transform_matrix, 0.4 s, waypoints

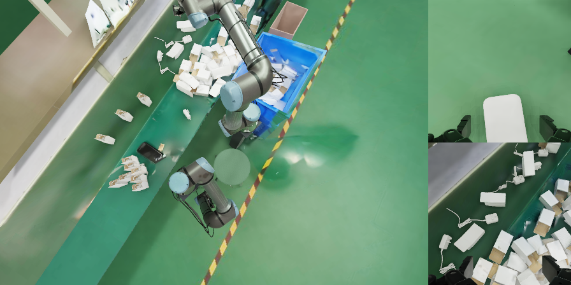R 588 -371 445, 32 -26 -91, -59 -80 2, 88. L -206 312 -724, 23 35 -91, 83 -55 0, 88. Camera -159 178 1349, 16 -16 -98, -71 -71 0
right matrix: 0.738 -0.595 0.319 0.588 -0.533 -0.804 -0.265 -0.371 0.414 0.025 -0.910 0.445; gripper: 0.088
left matrix: 0.500 0.835 0.229 -0.206 0.757 -0.550 0.352 0.312 0.420 -0.002 -0.907 -0.724; gripper: 0.088

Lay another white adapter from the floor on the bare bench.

right matrix: 0.739 -0.594 0.318 0.588 -0.532 -0.804 -0.265 -0.371 0.413 0.026 -0.910 0.445; gripper: 0.087
left matrix: 0.500 0.835 0.230 -0.206 0.757 -0.550 0.352 0.312 0.420 -0.002 -0.907 -0.726; gripper: 0.046
